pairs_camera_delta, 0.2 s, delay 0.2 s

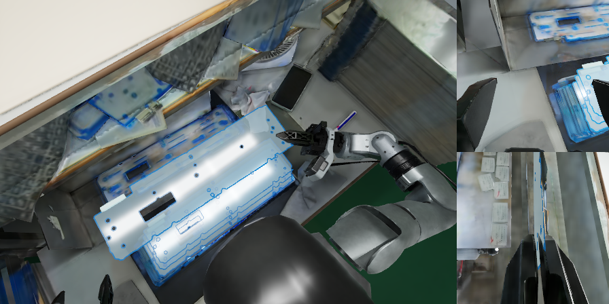R 116 -37 561, -99 -13 -5, 9 -29 -95, 2. L -271 259 480, -23 -54 81, 94 -33 5, 82. Camera 718, 0 -33 -94

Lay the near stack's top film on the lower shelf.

R: position x=-41 y=-36 z=-81 rotation rx=+7.1 ry=-7.7 rz=+9.2 grip=-2 | L: position x=+0 y=+0 z=+0
